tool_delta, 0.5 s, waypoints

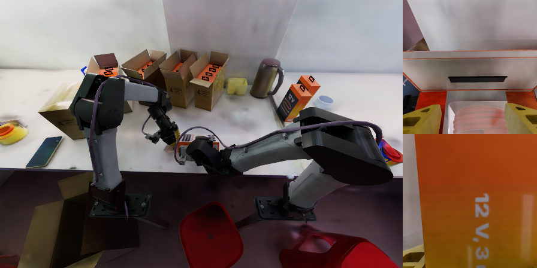R -9 512 340, -28 53 80, 1 -83 56, 48. L -113 521 365, 51 71 -48, 0 56 83, 53. Camera 579, 0 78 62, 100 0 0

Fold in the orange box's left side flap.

R499498499502500499456 L496499499499499501499
